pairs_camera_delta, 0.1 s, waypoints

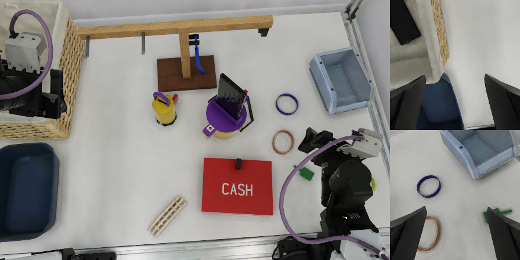R 336 20 741, 27 -80 53, 94 33 3, 80. L -339 -62 652, 5 -23 97, 99 17 -1, 80. Camera 811, -1 -33 -94

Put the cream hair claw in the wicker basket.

R: position x=+0 y=+0 z=+0 | L: position x=+21 y=+29 z=-4 rotation rx=-1.8 ry=+1.4 rz=+3.4 grip=+1
